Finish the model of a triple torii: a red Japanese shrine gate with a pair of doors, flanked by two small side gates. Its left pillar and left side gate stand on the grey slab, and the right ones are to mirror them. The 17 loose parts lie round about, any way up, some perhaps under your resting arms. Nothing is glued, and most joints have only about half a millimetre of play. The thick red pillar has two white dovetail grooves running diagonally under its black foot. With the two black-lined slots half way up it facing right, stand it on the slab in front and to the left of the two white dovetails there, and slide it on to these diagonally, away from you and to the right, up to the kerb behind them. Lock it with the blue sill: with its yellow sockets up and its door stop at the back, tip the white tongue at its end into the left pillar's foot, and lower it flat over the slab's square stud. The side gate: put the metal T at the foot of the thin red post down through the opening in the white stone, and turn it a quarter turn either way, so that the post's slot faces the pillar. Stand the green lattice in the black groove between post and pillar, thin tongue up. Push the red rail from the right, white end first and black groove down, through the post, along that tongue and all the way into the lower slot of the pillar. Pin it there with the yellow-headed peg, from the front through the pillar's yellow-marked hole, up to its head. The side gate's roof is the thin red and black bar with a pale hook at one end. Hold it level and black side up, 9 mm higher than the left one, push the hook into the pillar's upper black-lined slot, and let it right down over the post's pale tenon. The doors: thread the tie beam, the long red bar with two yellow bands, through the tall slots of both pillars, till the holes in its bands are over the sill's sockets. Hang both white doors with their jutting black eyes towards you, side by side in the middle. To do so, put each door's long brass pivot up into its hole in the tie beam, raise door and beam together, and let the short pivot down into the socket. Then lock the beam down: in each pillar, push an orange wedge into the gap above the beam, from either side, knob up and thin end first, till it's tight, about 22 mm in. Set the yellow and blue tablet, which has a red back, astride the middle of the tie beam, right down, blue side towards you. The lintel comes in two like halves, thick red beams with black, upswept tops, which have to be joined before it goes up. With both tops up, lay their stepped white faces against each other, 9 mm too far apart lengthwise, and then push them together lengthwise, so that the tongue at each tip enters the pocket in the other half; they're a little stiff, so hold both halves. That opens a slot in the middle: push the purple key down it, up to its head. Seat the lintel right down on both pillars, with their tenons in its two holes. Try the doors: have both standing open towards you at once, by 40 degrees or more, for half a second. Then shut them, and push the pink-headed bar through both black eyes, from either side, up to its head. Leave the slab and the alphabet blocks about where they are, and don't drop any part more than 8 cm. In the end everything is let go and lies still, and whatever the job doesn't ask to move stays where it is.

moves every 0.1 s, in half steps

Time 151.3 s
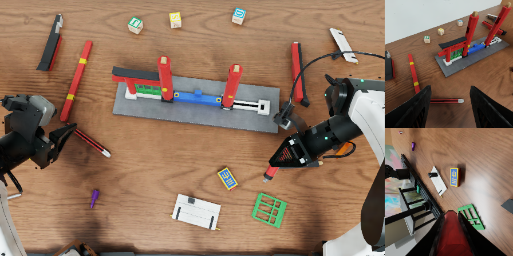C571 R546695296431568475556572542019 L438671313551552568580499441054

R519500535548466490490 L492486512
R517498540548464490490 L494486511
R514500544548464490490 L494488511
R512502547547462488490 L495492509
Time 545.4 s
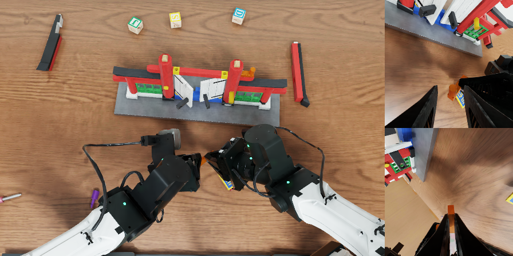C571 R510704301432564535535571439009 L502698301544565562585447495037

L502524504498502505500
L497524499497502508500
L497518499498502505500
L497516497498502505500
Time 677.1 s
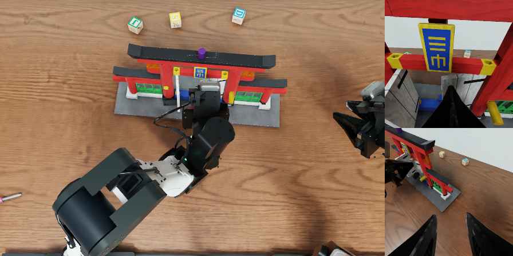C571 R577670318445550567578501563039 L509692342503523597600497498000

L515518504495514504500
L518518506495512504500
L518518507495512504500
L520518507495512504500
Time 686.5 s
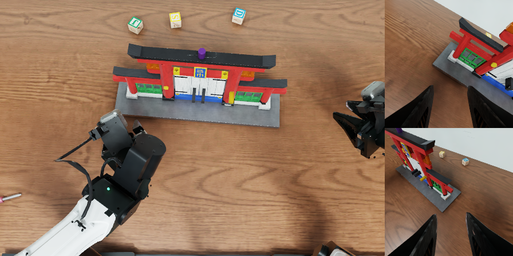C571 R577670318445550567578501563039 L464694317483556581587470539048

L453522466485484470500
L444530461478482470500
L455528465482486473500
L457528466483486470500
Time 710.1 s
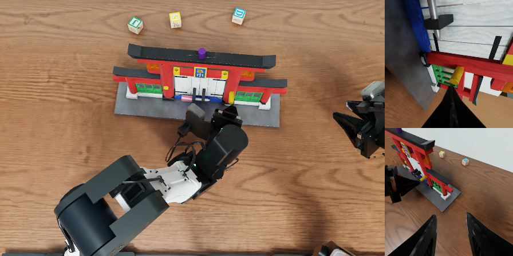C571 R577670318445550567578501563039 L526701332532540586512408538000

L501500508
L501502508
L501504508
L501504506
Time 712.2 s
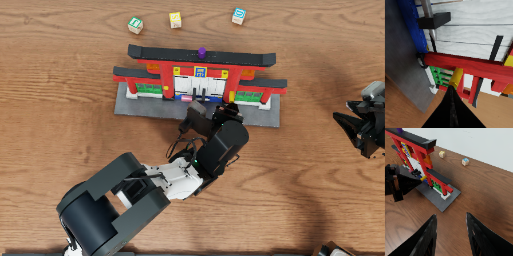C571 R577670318445550567578501563039 L526701334532541585513409539000

L482490442
L459474439504508509540
L445454443513516514540
L450456454513516516532
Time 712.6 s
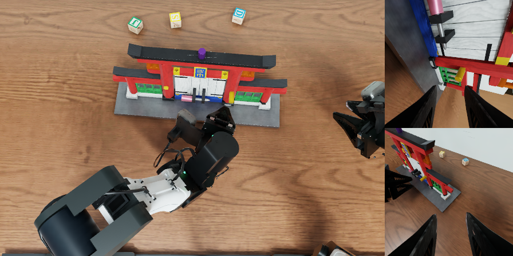C571 R577670318445550567578501563039 L519699327531542585520409537042

L446462465515524524511
L437468470515530530505
L454474474513526525500
L458472472514530527500
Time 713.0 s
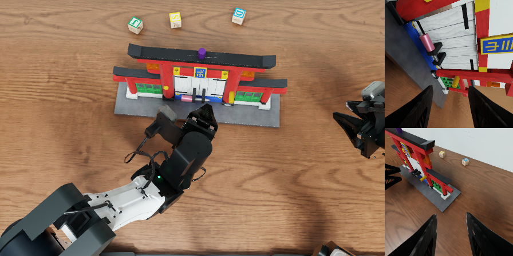C571 R577670318445550567578501563039 L508694326532540586535411529050

L452476468513536531500
L459482470511530526500
L461478469514534527500
L455482465514538533500
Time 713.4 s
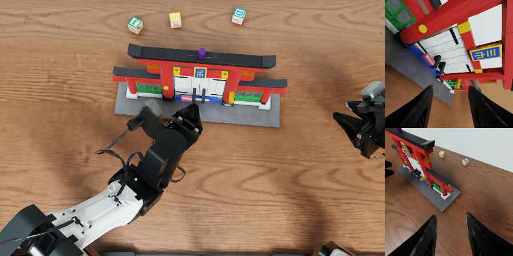C571 R577670318445550567578501563039 L498690325535540585550416520050

L462488466511532526500
L464480467514536527500
L459484465513540531500
L468488466513534525500
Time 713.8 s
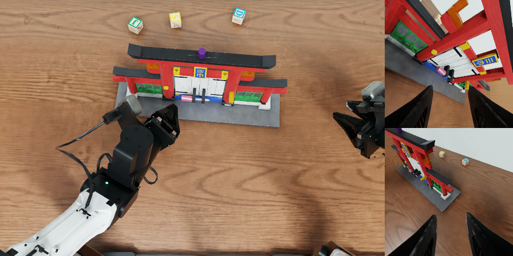C571 R577670318445550567578501563039 L487687324536541584563423510050

L471480467516536528500
L463488464514540533500
L471488469513534525500
L475480467517540525500
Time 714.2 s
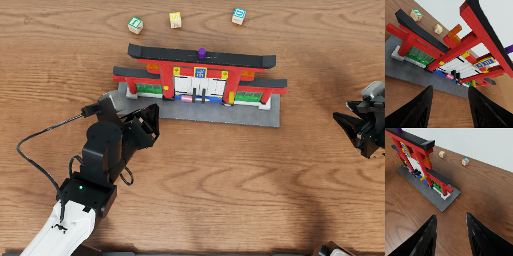C571 R577670318445550567578501563039 L477683323538543582575433500050

L467486464515542530500
L477482471515536524500
L483468475522542525500
L473462477523544529500
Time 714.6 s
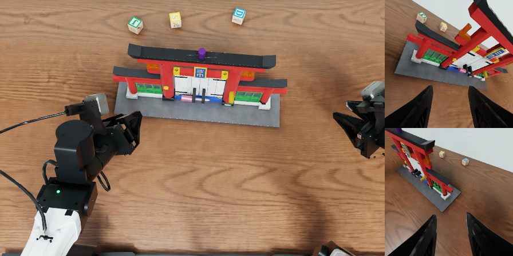C571 R577670318445550567578501563039 L466685320540548578583445491050

L482456484523538523500
L483446486528544525500
L473448483528546529500
L483456486525540524500
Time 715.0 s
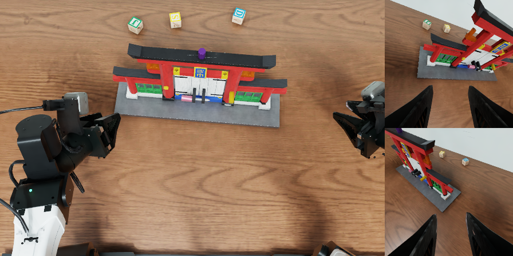C571 R577670318445550567578501563039 L456681319542550576588458479050

L484452487529544527500
L473456483528546529500
L480460489526538526500
L483454492531542528500
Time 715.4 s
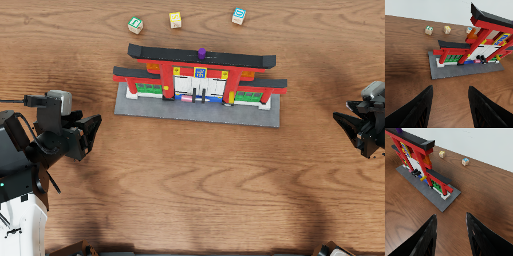C571 R577670318445550567578501563039 L448677317544552573589471466050

L485458489529540527500
L475460493528538525500
L494464496526532519500
L499468498525530518500
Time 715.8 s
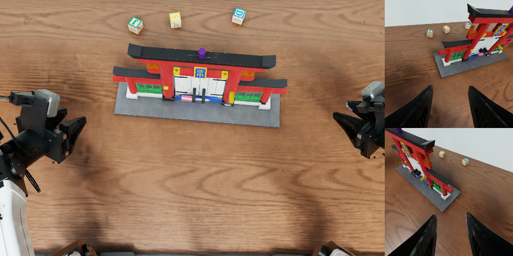C571 R577670318445550567578501563039 L441674316547553571588483455050

L502470495522526515500
L497472497519524514500
L499472498518522512500
L502474499519520509500
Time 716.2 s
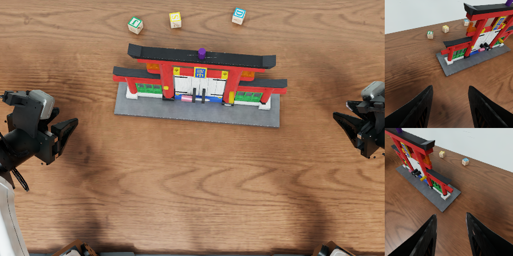C571 R577670318445550567578501563039 L437673315547554569585491449050

L504476498516518506500
L506476498515518504500
L504476500515516504500
L507476501515514504500
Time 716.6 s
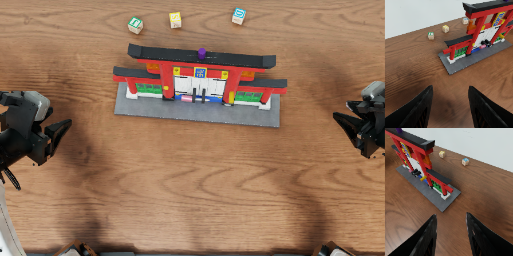C571 R577670318445550567578501563039 L435672315548555569583496445050

L513478501513512501500
L518480501510510498500
L520482500509510496500
L520484500508508494500
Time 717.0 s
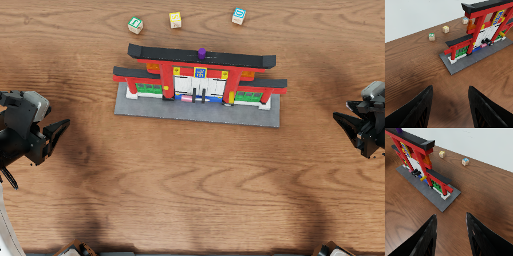C571 R577670318445550567578501563039 L434671315548554569582499443050

L520484500508508494500
L517486499507506495500
L513490501505506496500
L509492501
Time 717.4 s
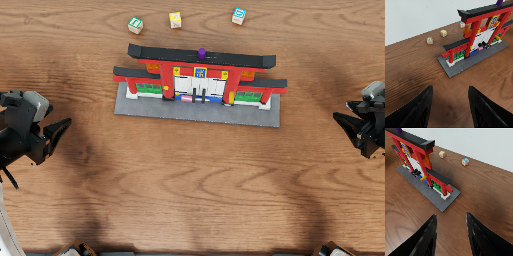C571 R577670318445550567578501563039 L436670315551551569581499442050

L506496499
L504498498
hold
hold
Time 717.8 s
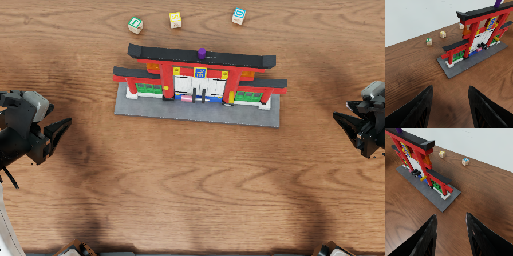C571 R577670318445550567578501563039 L436669315551550569581499441050

hold
hold
hold
hold
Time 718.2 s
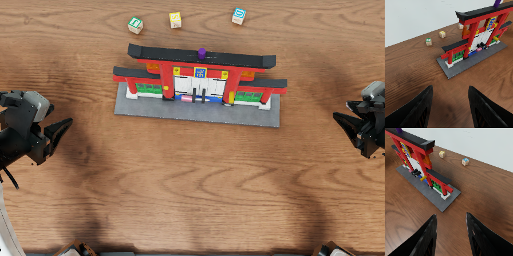C571 R577670318445550567578501563039 L436669315552550569581499441050

hold
hold
hold
hold
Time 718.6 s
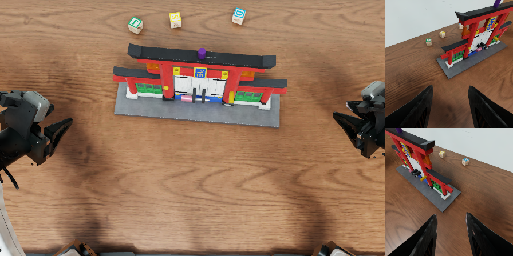C571 R577670318445550567578501563039 L436669315552550569581499441050

hold
hold
hold
hold
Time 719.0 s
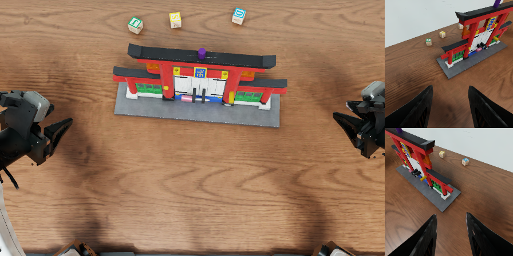C571 R577670318445550567578501563039 L436669315552550569581499441050

done
